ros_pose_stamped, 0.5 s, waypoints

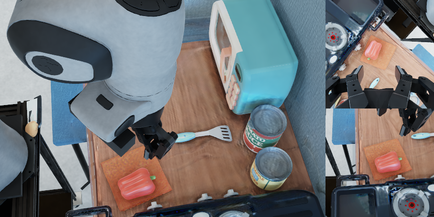R 280 -72 177, -9 1 -100, -64 77 6, 58. Camera 279 -365 790, 8 48 -87, 99 -16 0
pose: {position: {x: 0.2800, y: -0.0724, z: 0.1772}, orientation: {x: 0.339, y: -0.940, z: -0.021, w: 0.038}}
gripper: {position: 0.0580}

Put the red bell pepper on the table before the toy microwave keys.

pose: {position: {x: 0.2662, y: -0.0994, z: 0.0724}, orientation: {x: 0.091, y: -0.994, z: -0.023, w: 0.048}}
